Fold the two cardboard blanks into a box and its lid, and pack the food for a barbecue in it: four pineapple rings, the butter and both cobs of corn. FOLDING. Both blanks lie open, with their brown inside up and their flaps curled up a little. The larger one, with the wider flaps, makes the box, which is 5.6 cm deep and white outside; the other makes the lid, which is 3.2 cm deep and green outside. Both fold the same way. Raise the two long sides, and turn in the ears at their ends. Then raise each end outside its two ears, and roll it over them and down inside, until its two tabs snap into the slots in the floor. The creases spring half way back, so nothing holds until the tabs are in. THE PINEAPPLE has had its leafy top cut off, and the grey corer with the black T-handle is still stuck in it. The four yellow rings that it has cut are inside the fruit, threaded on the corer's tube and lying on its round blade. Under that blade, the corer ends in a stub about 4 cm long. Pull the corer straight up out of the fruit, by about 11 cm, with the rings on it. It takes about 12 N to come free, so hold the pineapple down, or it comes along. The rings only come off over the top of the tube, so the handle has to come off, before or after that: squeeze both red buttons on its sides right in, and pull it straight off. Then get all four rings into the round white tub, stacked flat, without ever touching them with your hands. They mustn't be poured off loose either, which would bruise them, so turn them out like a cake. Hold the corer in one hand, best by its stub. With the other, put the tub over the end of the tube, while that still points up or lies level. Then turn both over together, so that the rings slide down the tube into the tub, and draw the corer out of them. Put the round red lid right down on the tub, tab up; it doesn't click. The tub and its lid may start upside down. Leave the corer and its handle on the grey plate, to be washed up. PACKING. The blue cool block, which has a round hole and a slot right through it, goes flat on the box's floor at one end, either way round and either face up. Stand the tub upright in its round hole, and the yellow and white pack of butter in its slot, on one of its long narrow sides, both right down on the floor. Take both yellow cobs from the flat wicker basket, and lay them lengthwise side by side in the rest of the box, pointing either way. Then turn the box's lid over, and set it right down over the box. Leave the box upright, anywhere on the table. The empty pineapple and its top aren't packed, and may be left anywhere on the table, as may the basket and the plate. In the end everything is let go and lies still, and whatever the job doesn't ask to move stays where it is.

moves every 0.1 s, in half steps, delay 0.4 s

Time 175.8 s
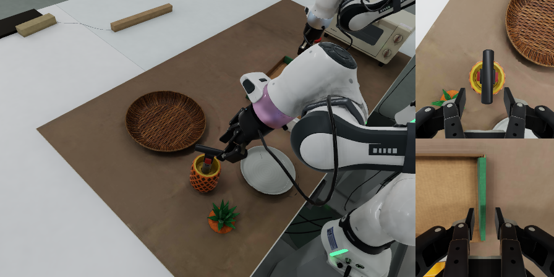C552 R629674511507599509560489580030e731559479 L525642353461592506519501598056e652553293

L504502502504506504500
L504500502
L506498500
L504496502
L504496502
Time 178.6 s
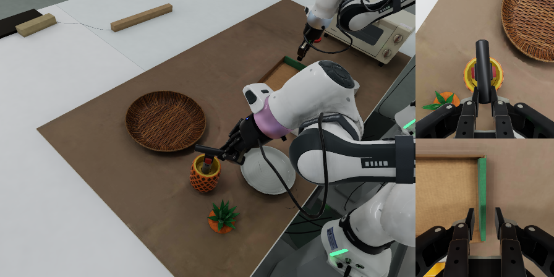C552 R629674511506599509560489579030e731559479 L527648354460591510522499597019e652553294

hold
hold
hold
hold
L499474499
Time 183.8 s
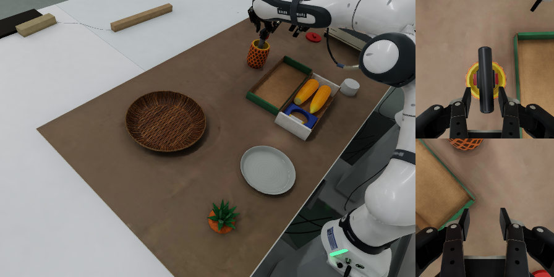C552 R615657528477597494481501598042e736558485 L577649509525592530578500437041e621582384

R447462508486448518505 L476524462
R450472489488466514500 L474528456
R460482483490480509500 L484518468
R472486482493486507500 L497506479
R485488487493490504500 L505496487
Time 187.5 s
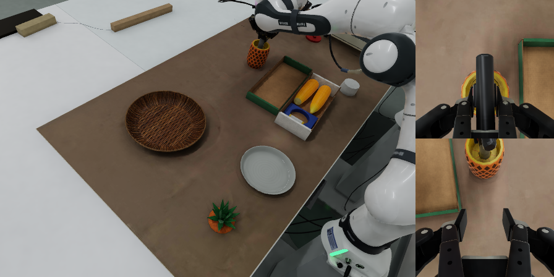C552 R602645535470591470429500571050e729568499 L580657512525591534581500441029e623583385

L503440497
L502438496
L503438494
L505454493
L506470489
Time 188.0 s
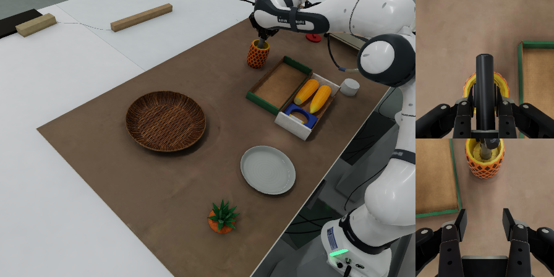C552 R602645534470591470429500571050e729568499 L580654513525591534581500441029e622584386

L508482488
L508486488
L508488488
L508488488
L506488489
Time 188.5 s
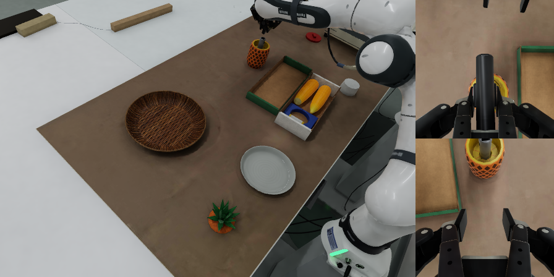C552 R602645534470591470429500571050e729568499 L579647514525591534581500441029e621584385

L506488489
L505492490
L505496493
L503502494
L502504496
L500504497
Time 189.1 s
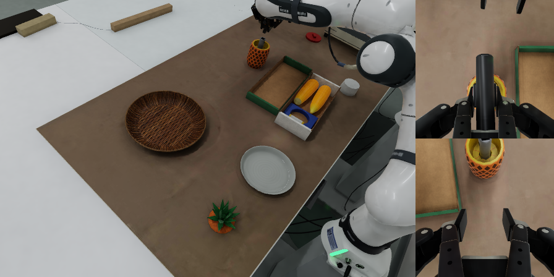C552 R602645534470591470429500571050e729568499 L580646513525591534580500440029e621583385

hold
hold
hold
hold
hold
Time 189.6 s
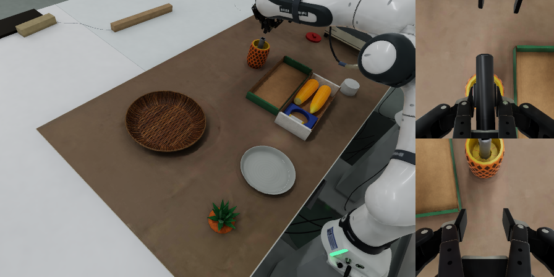C552 R603645535470591470430500571050e729568499 L580646512526591533580499440029e621582385

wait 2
L482498484
L468496465
L452496433499498501490
L446496408496496501490
L460506377484488501490
L475514355477482499490
L490522333470474500490
L502528316466468499490
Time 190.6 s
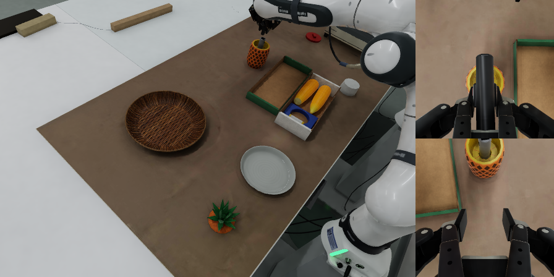C552 R603645535470591470430500571050e729568499 L576646507525591532581498441029e621579382

L508528308463464498490
L508528305463462498490
L506528305463462498490
L506528305463462498490
L504526306462460497490
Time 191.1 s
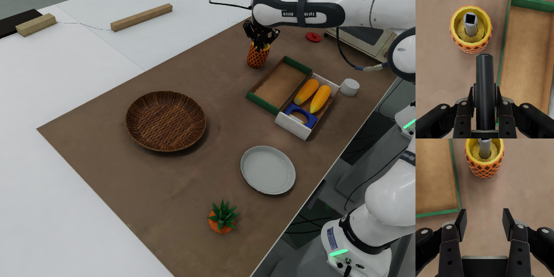C552 R603645535470591470430500571050e729568499 L570650481522596519587489453029e623567370

L504524306460460498490
L504522309460460498490
L504520312463460498490
L504520315463460498490
L502520316463460498490
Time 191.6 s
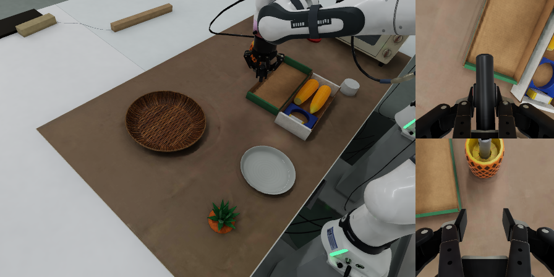C552 R603645535470591470430500571050e729568499 L570657445520598498595480477029e627557355

L500518316463460498490
L497518316463460498490
L495516317463460498490
L495516320465460500490
L494516340467462500490
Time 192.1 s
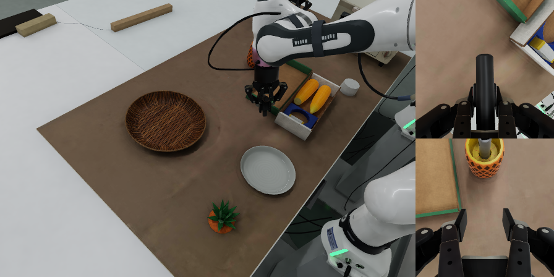C552 R603645535470591470430500571050e729568499 L570664409523594476597477504029e627552342

L495518358470466500490
L495526396479474500490
L492534429484480501490
L490548463491486502490
L482562486496490504490
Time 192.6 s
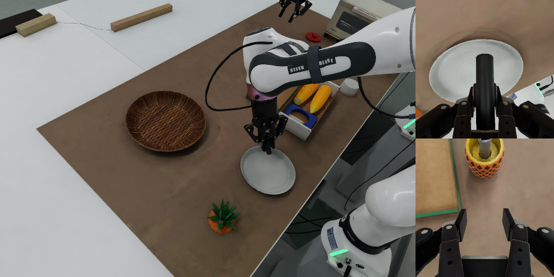C552 R603645535470591470430500571050e729568499 L570670375531586460594481530029e626550334

L479560498497492506490
L477552505498492504490
L478532509500492503490
L480514513501492501490
L481504515503492500526
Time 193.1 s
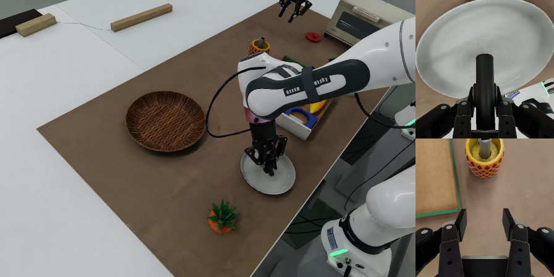C552 R603645535470591470430500571050e729568499 L572679362534582455591483538029e625550334

L481500518504492502526
L481498518504492502526
L481498518504492502519
L480472513503494500506
L481448509
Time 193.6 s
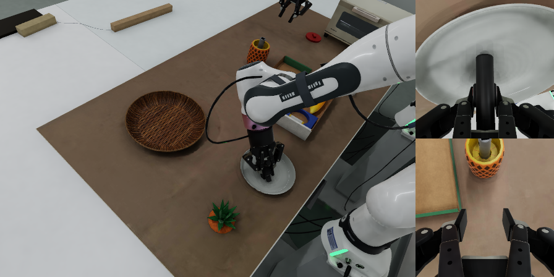C552 R603645535470591470430500571050e729568499 L571684361534582453591485538033e624551338

L487416507
L495392507501498499500
L499394520510502499500
L499406531516506499500
L499434558528510498500
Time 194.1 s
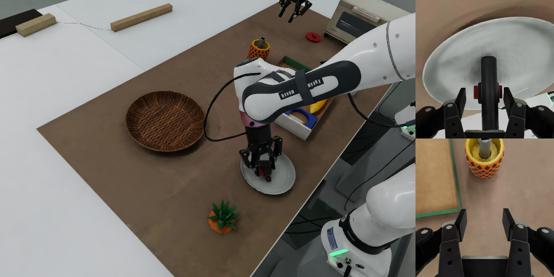C552 R603645535470591470430500571050e729568499 L569681364534583456590484540055e624551338

L501456584538516495500
L501472616551520491507
L498484640560524491507
L493488653564526493509
L492490657567526493500
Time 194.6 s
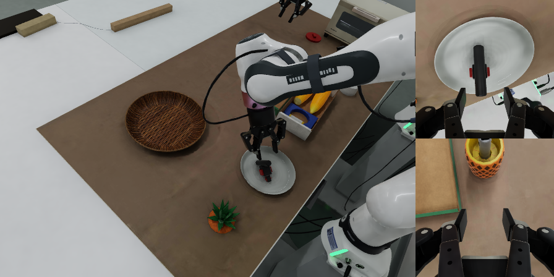C552 R603645534470591470430500571050e729568499 L568667371534587464591479537055e626549330

L489492659567528493506
L487496658565528494500
L485498658564528496506
L485500661564528496500
L483502662564528496506
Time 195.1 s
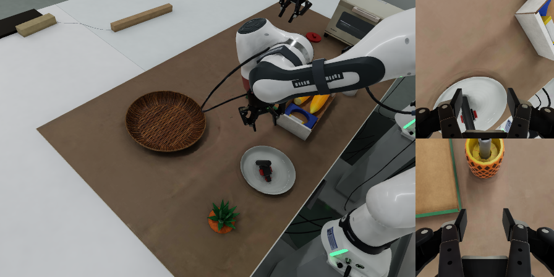C552 R603645534470591470430500571050e729568499 L568664398537593497592463513065e626549330

L480504662564526496500
L476504660564526496506
L478504659564526496500
R486510488497500503500 L479502658564528493505
R471518475494500505500 L480500659565530492500
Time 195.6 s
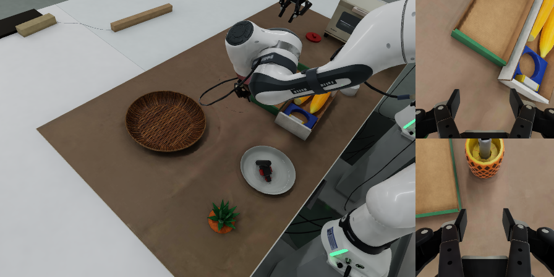C552 R603645534470591470430500571050e729568499 L567662425543585529590460484071e624551339

R459528461491500508500 L482500661565530492506
R451534453490500509500 L480502662567528493500
R447538451488500511500 L482504663567528493506
R445538452487500512500 L484504664565528492500
R445536452487500512500 L498510654558526493505
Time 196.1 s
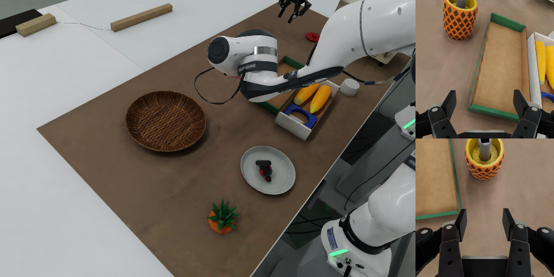C552 R601646533469590470430500571050e728568499 L565660458553562558584472453079e616561358

R445536452487500512500 L508516645551524494500
R448534455487500512495 L529526623534518496500
R450532457487498512495 L545530605520514498500
R464522470490498509495 L545526578510510499500
R477512483493498507500 L538522560504506499500
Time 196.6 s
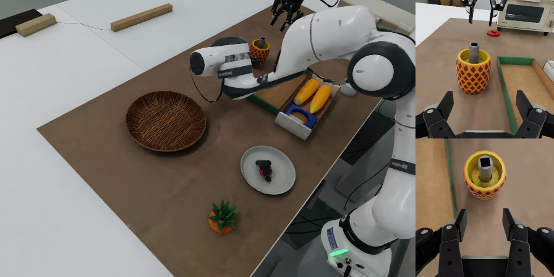C552 R594651525465587466430500572050e725571499 L564659484563534569576490435086e603577372

R483504494495496507500 L521516538
R487498498497496506500 L509512522
R489498497497496506500 L501508513
R489498497497496506500 L498508510
R490500498497496506500 L500508508
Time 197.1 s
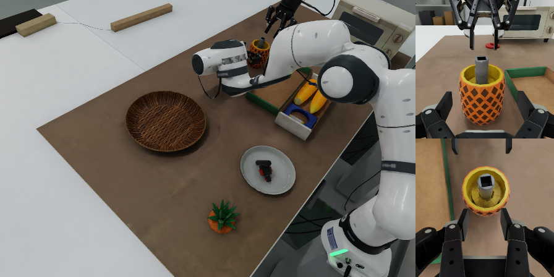C552 R587656519461584462431501572044e722574500 L572664502570522568570499429088e598592380

R492500500 L500508508
R494502503 L501508507
R497500503 L503506506
L504504504
hold
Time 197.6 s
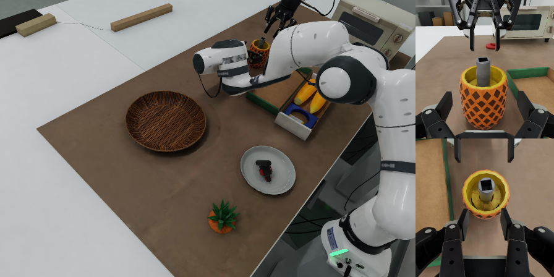C552 R586656518460583461430500571044e722574500 L573664504570522568570500428088e598593381

hold
hold
hold
hold
hold
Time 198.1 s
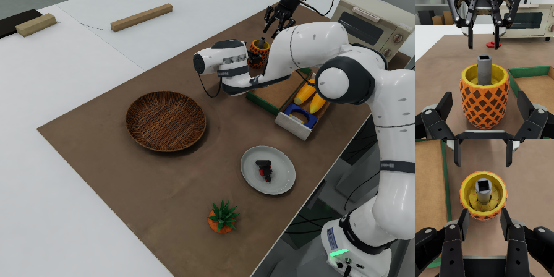C552 R586656518459582460430500571044e722575501 L573665505570522568570499429088e598594381

R492504488 L512498510
R480508478 L524500524
R470510468 L538500536
R461514463 L545502543
R458518466 L543502544
R457520471 L539504543
R470526485502506496500 L524504529
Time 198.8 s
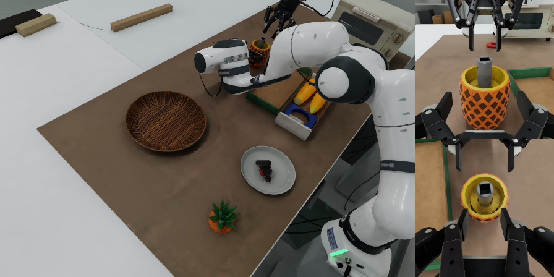C552 R585656517459582459429500570044e721576501 L574665506570523568570499429088e599594382

R479532498503506497500 L512504516
R487526507504506496500 L501502507501500501460
R493518510504504496500 L499502501501500501460
R494508508504504496500 L499502501501500501460
R494500508506504497500 L500502500500500500460
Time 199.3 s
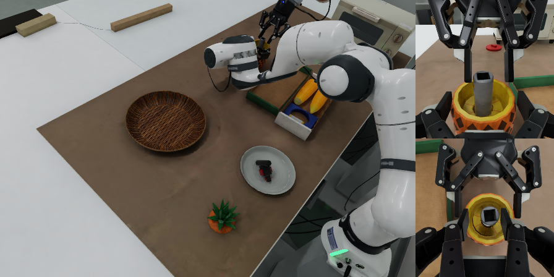C552 R580658510459581457428501570044e718578500 L582665513570523568570499429088e602595384

R495502507506504497460 L500502500500500500460
R497504506504504496460 L500502500500500500460
R497504506504504496460
R497504506504504496471
R497504506504504496475
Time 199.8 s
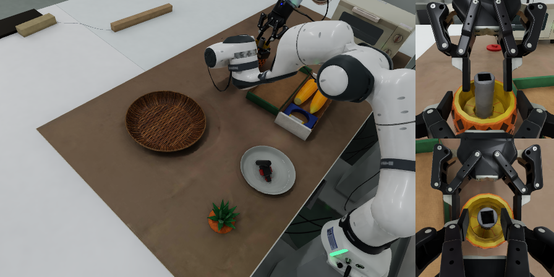C552 R579660510459580457429501570044e717580500 L582665514569523568570499429086e602595384

R498504504504502496475
R498504504503502497475
R500504506
R500504506
R500504506
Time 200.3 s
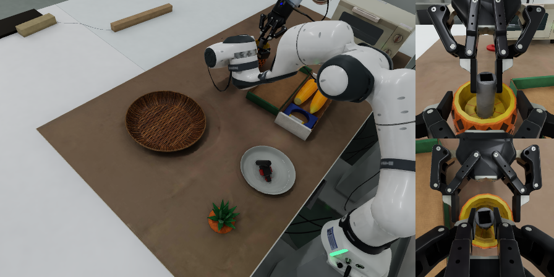C552 R578660510459581458429501571025e717580500 L582665514569523568570499429086e602595384

R501504504
R501504504
R501504504
R501504504
R501504504
